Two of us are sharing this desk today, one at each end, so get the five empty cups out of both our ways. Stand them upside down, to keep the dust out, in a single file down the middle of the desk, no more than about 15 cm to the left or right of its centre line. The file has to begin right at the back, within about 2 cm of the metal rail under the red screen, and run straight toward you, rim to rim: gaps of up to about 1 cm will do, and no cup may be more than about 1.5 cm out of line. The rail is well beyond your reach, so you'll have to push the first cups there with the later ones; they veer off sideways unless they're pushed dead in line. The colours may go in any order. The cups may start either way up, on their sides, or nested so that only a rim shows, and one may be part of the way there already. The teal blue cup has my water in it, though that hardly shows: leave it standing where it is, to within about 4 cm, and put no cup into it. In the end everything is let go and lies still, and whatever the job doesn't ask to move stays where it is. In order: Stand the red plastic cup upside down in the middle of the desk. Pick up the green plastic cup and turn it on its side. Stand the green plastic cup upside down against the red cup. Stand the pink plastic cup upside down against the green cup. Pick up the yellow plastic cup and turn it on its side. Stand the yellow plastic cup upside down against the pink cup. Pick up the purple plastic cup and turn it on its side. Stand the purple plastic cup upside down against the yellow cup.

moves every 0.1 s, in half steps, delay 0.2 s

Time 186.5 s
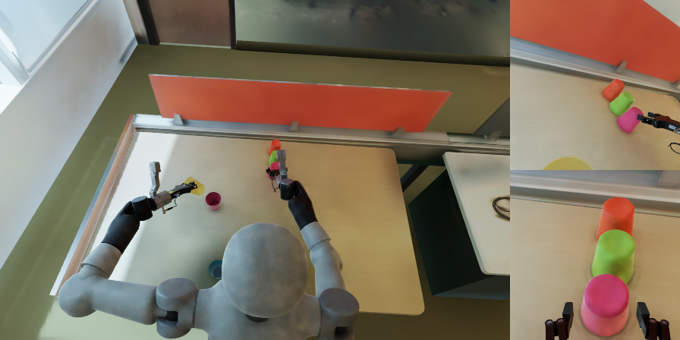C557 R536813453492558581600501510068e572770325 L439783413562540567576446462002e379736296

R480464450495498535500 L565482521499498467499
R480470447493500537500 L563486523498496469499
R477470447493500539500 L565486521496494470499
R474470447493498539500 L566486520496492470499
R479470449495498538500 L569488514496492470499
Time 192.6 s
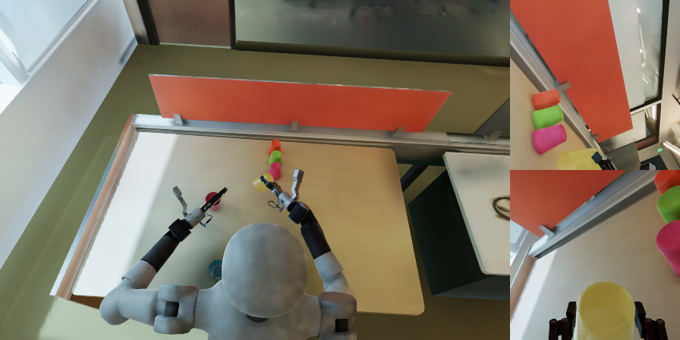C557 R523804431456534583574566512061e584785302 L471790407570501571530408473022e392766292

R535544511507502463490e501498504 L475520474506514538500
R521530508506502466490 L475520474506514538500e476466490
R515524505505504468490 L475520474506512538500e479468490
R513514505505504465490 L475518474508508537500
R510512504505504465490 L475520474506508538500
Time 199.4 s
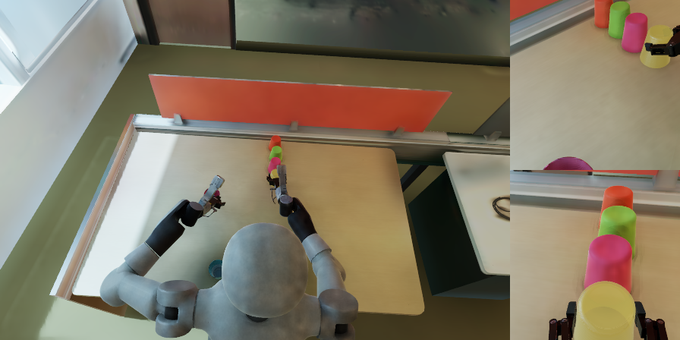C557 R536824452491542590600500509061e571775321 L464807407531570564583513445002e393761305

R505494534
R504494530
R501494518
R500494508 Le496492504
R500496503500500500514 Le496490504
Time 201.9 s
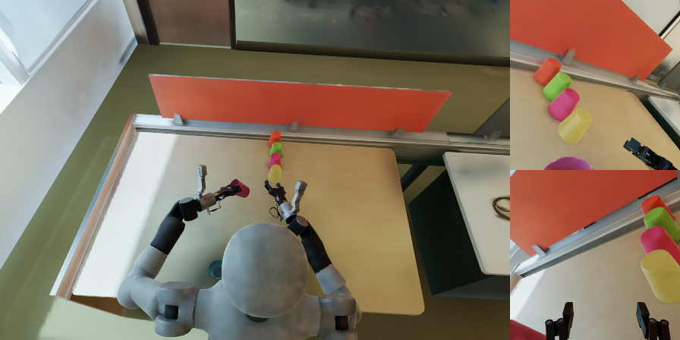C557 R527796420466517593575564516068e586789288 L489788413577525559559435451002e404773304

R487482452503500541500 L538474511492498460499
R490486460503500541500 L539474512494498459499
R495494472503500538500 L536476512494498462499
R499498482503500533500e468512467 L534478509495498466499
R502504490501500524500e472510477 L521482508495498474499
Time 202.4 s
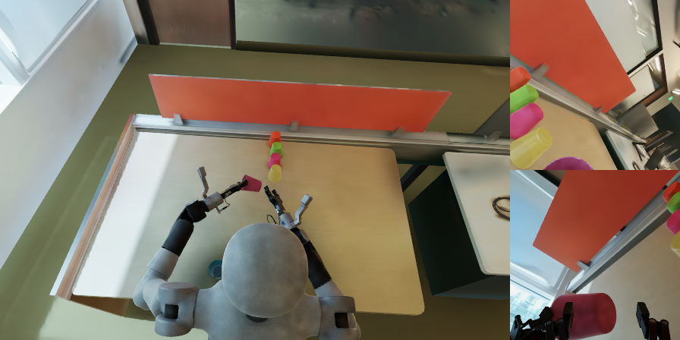C557 R524789409462498593546587520068e583793276 L500780416580498560531415457002e414781304

R499504493499500523500 L517488506496500479499
R500502494500500520500 L515488507498500480499
R502504496501500518500 L515490507498498483499
R502504496501500516500 L513488505498498486499
R502506496500500511500 L510490504496500487499
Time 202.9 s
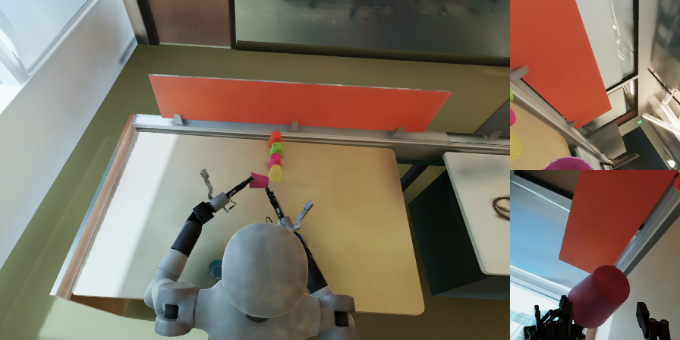C557 R523789407463490592529593522068e577795272 L504777417578486561516410459002e421784305

R502502493502500523500 L507494504497500489499
R502498493503500535500 L506494503500500492499e520508498
R499504493502500534500 L503494503
R499504493501500527500
R502506496500500514500
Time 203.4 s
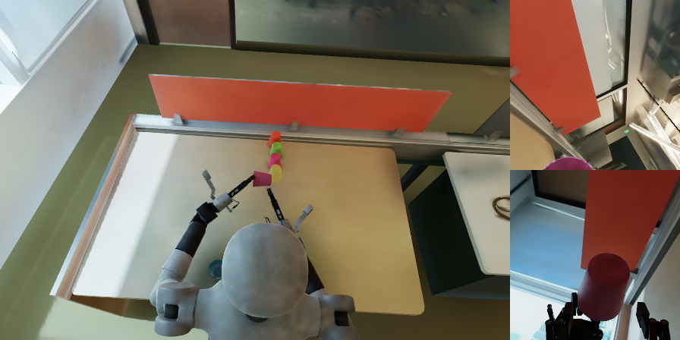C557 R523787406465479591509596526068e574795270 L506775418577481561510409460002e424785305

R501506499
R503504500
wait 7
R501498516
R502496531
R504488551
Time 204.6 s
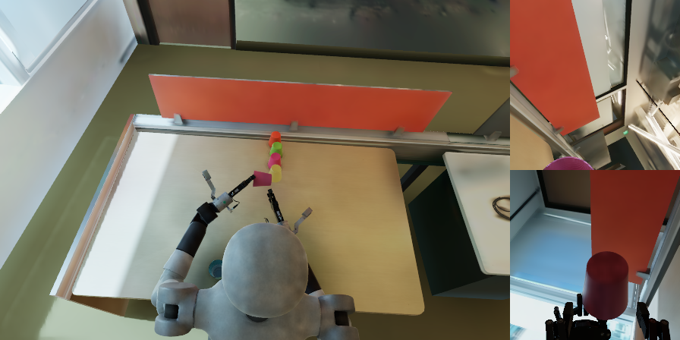C557 R523788406466477591503597525068e571796272 L506776418577481561510409460002e425786305

R504484562
R494482558
R485484548
R477488533e500494541
R473490523e503494535
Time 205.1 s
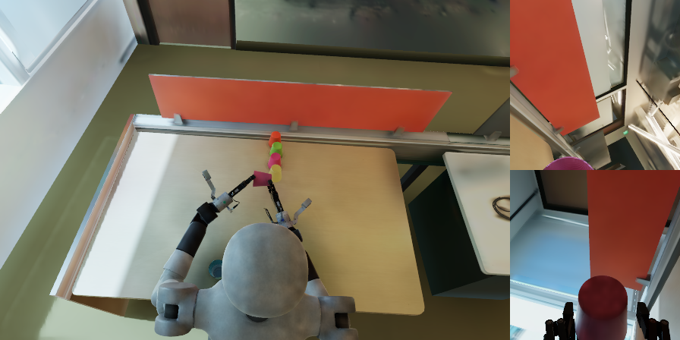C557 R523786418467477592502597525068e569795281 L506776418577481561510409460002e425786305

R483494514502498496478
R494496508500500497478
R501498504500500497484 L500500500500500500521
R501498504499500499485 L501500499500500500521
R500498503500500500485 L501500499500500500517
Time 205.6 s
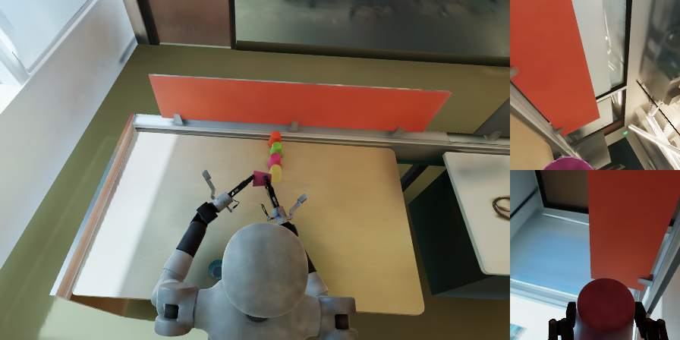C557 R519786421466477591503597525062e570794286 L506776418577481561510409460011e425785305

R501496501e513496507
R517496500e523496503 L483502502
R534498498 L467502503
R538508499500500489490 L443500502499498501540
R534522501496502479490 L432498498499498501540
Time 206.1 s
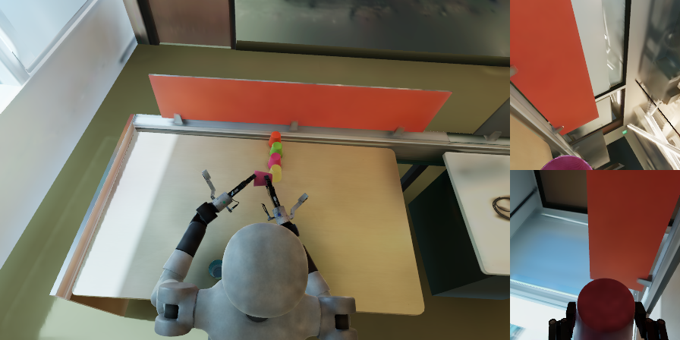C557 R522785421466477591503597525062e573794287 L504775418577481561509409460022e423785304

R524532508495502469490 L427492493500498500537
R514532509495500463490 L427490490500498500518
R511534512495502460490 L425490488500500500507
R511532512495502460490 L425488488
R508532512495500460490 L425490488
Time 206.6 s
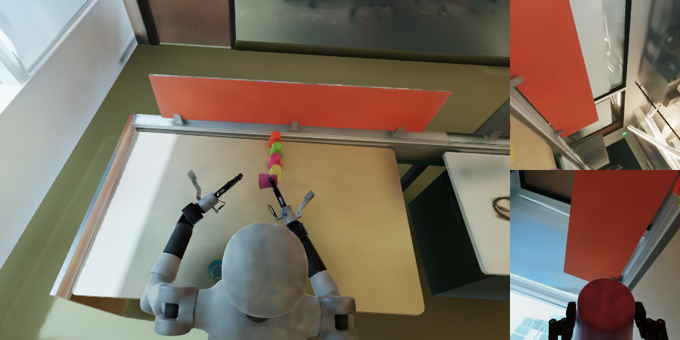C557 R528793423463491592530593521062e580792288 L487773416577481561508408461069e415783300

R511532512495500460490 L427490487e471490475
R511534512497502462490e512492513 L434492489e476492478
R511534512497502462490e508492514 L441490493
R508536512494502462490 L455492493
R510534513494500462490 L462494495
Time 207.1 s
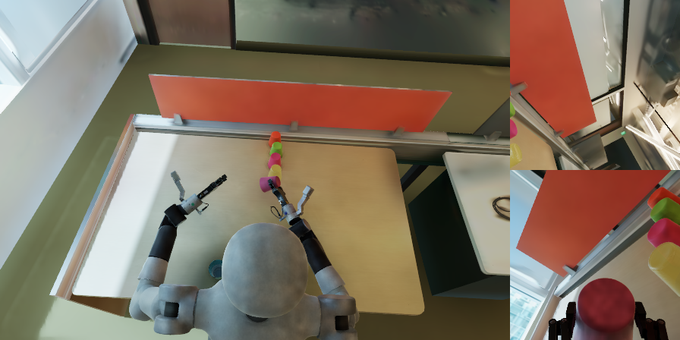C557 R530802426464508593561577517062e585789291 L471770413577481561508409460069e408780296

R510534513495500460490 L473498495
R512532513497502462490 L479498498
R507518507498500477490 L489500500
R506516506496500479490 L489500500
R507520507495502472490 L486500500
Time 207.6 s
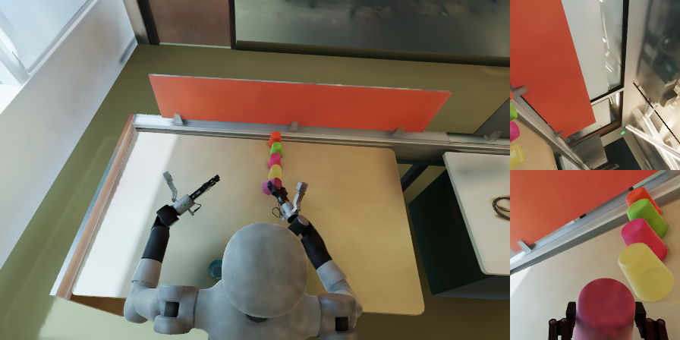C557 R532810428469523592582555514062e587787296 L466769412577481561509409460069e404778294

R503514506498502477490 L487500501
R504510504496500473490 L487500501
R504514504494500464490 L486498500
R503506506497500462490e493494518 L486498500
R500504506497500462490e487496518 L492500500
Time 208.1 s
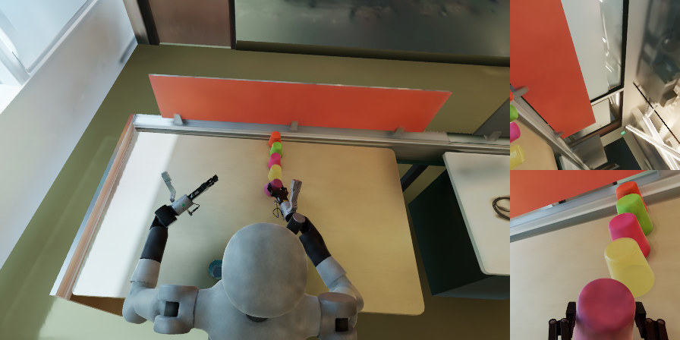C557 R534815429478534591594532510062e588785300 L464769411577481561509409460069e404778294

R496508501497502465490 L494502500
R496504504497500465490 L496500501
R494504503498500477490 L496500501
R496498504500500489490 L496500501
R494502500
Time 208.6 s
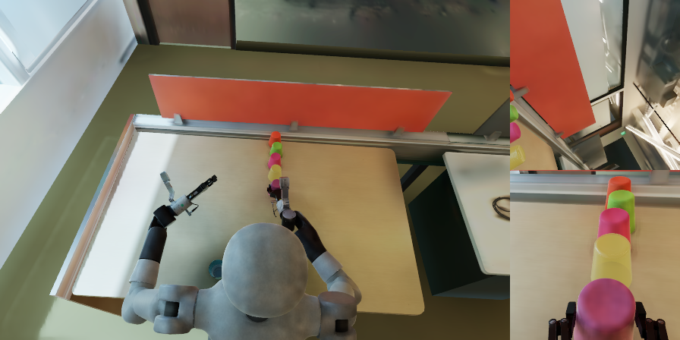C557 R535817430491542590600502509062e586783304 L463769411577481561509409460069e403777293

R496500498
hold
hold
R497508508
R498516516
R497524525
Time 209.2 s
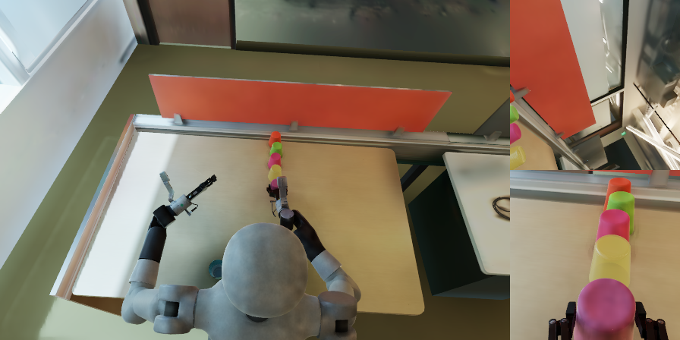C557 R535818431492542590600499509062e585783306 L462769411577481561509409460069e403777293

R496528531
R498520530
R499512525
R498504521
R498500516
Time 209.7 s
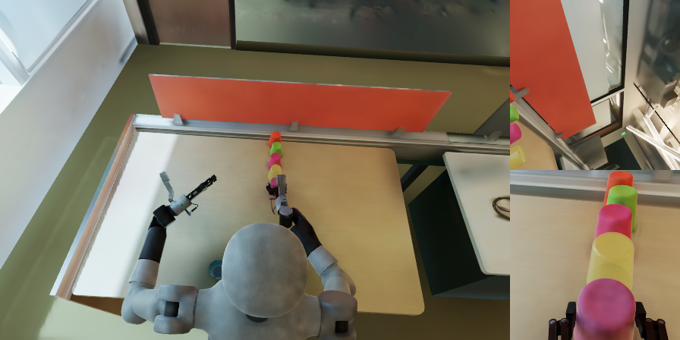C557 R535823437492542590600499509062e581782309 L462769411577481561509409460069e403777293

R497498508
R498498504
R497500503500500500514
R496500501500500500508
R497502500500500500507
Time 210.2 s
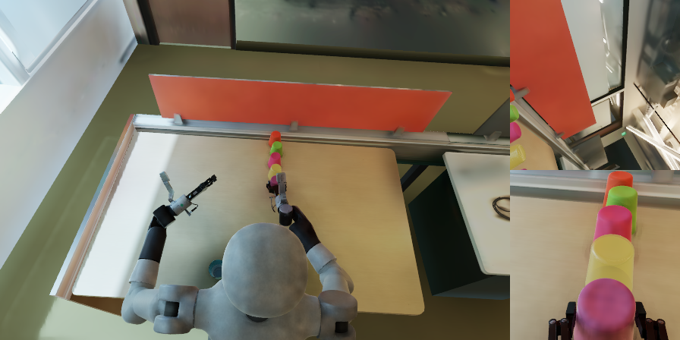C557 R536824439492542590600499509063e580781311 L462769411577481561509409460069e403777293

hold
R502488484
R502472468
R505454451
R508442439
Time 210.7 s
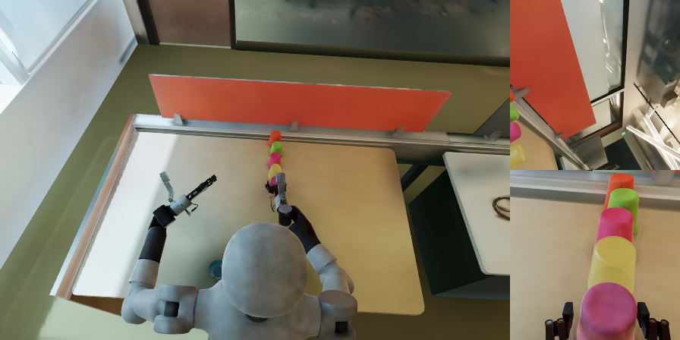C557 R535820437492542590600499509068e582782309 L462769411577481561509409460069e403777293

R506426439497500503500
R503420442496500501500
R500424453494498500500e509510475
R498438460e498512480
R499458473496500501500
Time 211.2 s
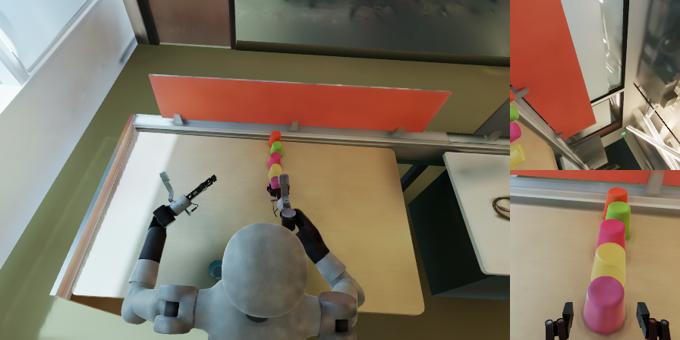C557 R535802423492545589600499510068e589783302 L462769411577481561509409460069e403777293

R495474480
R497486491
R497498494
R500504497
hold
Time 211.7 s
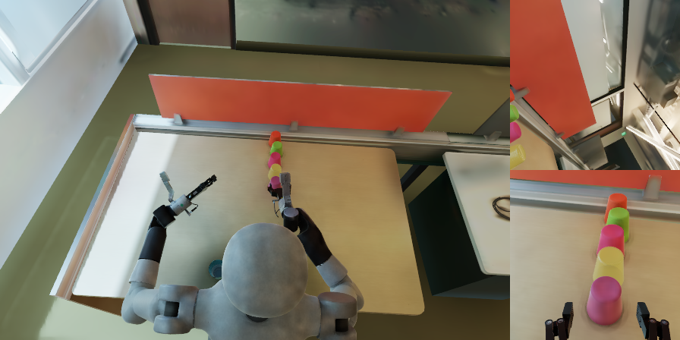C557 R535796419492546588600499510068e589784300 L462769411577481561509409460069e403777293

hold
hold
hold
hold
hold
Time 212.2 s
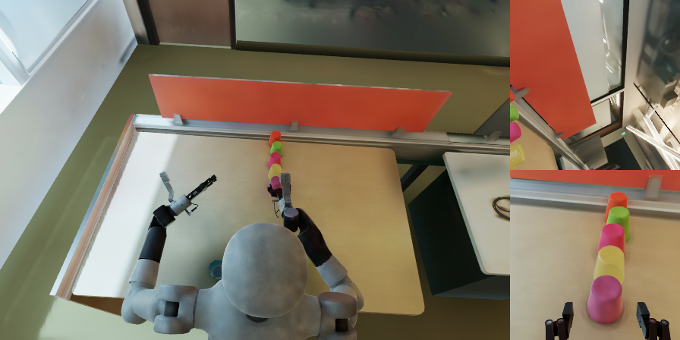C557 R535796419491547588600500510068e589784300 L462769411577481561509409460069e403777293

hold
hold
hold
hold
hold
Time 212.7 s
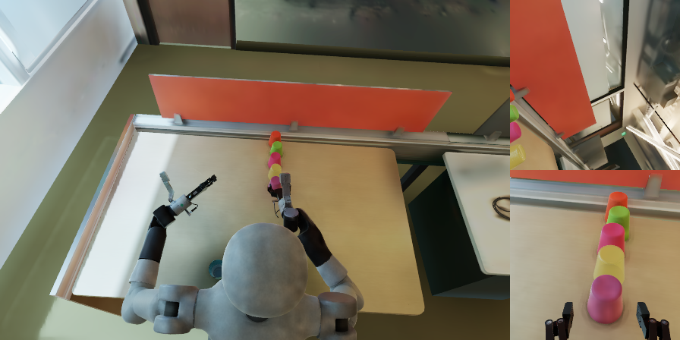C557 R535796419491547588600500510068e589784300 L462769411577481561509409460069e403777293

hold
hold
hold
hold
hold
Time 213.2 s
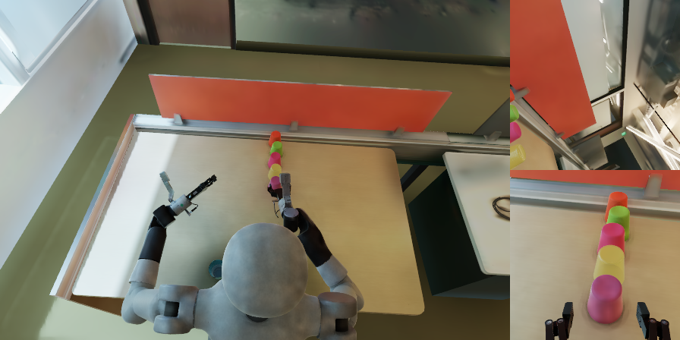C557 R535796419491547588600500510068e589784300 L462769411577481561509409460069e403777293

done
